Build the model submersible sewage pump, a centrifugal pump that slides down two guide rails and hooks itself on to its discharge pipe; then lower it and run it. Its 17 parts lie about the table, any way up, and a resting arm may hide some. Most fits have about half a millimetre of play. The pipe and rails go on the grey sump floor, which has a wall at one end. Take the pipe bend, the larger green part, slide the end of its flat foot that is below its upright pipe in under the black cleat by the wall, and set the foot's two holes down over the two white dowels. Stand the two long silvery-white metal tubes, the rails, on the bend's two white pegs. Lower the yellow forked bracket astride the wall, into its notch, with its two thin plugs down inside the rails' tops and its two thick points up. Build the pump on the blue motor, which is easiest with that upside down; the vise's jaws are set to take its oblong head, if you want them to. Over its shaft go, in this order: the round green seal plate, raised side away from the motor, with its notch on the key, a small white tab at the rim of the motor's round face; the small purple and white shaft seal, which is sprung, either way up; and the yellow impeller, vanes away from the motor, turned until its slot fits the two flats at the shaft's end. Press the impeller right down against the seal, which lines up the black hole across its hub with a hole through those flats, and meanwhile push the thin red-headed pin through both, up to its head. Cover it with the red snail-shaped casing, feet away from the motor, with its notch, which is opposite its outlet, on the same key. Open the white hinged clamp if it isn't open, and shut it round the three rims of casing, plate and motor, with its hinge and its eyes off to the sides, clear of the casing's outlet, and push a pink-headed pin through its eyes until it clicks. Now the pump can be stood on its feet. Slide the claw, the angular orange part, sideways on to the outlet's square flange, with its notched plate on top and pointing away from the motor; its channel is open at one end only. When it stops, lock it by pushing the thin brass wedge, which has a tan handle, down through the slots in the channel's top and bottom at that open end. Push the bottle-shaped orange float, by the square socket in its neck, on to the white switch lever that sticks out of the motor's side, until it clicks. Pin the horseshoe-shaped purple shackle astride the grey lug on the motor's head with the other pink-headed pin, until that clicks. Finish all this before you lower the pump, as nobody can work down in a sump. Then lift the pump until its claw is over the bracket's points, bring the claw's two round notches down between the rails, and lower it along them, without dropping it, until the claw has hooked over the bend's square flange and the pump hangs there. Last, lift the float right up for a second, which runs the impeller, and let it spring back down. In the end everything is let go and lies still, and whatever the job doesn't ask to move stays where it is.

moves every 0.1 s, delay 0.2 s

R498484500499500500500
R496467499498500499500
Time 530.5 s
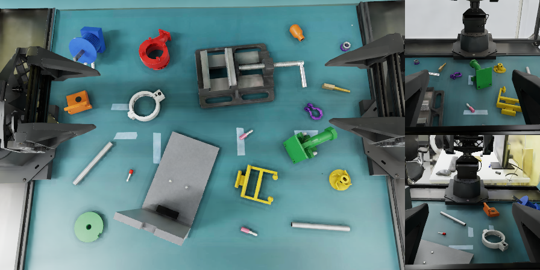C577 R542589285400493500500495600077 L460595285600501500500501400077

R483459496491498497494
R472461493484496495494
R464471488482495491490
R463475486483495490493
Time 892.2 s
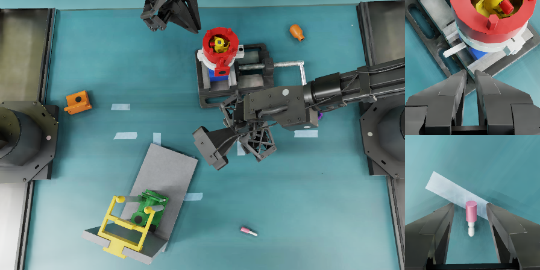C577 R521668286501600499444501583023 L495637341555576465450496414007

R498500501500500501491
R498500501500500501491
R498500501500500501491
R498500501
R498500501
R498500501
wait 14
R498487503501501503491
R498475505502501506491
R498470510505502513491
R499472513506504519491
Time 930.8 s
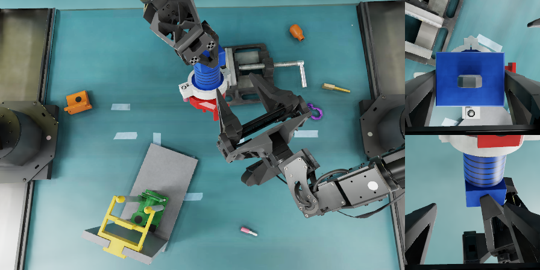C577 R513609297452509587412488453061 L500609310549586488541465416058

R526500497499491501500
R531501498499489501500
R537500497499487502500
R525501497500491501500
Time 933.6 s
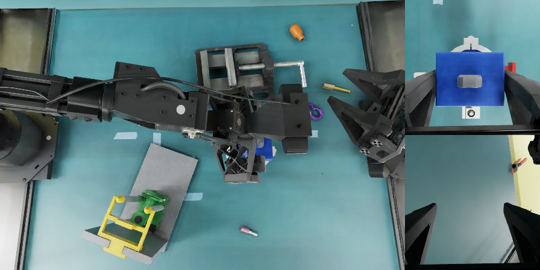C577 R553605294419509558442479422061 L524628273551586497500497400058

L502518502
L500520502
L499521502
L498522502501499503490
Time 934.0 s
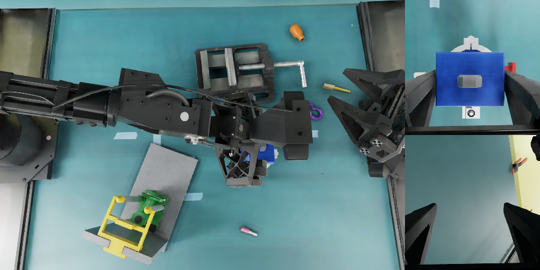C577 R553605294419509558441478422061 L526630272552586498499498400058

L497520502501499503490
L496517502501499503490
L496516501500499503490
L496515502500499503490
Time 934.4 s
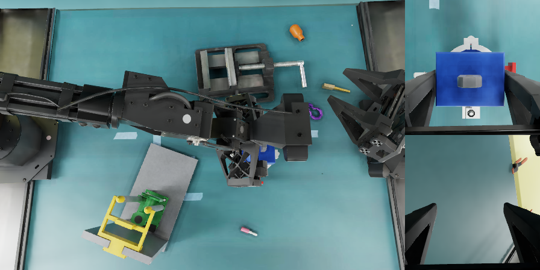C577 R553605294419509558441478422061 L526632272552585498499498400058

L496515502501499503490
L497512501501500503490
L498507501
L499503501
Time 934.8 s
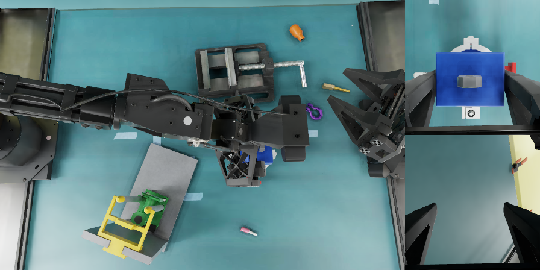C577 R553605294419509558441478422061 L525634272551586499499499400058

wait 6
L501502500
L500505500
L500507500
L500507500
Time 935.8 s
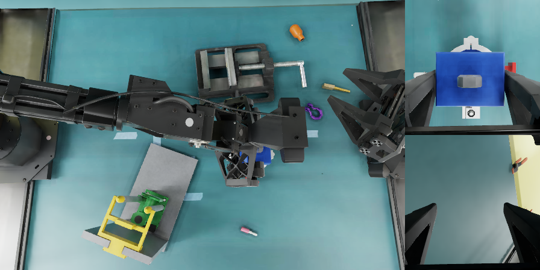C577 R553605294419509558441478422061 L525636272549587499499499400058

L501507500
L502506500499499500490
L501504500
hold
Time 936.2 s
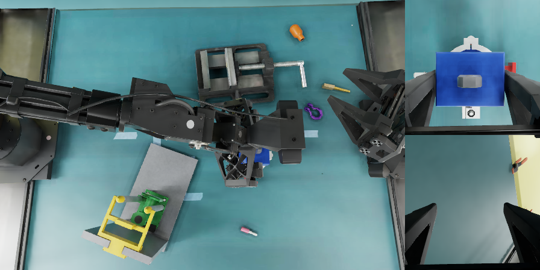C577 R553605294419509558441478422061 L525638272549587499499499400058

hold
hold
hold
hold
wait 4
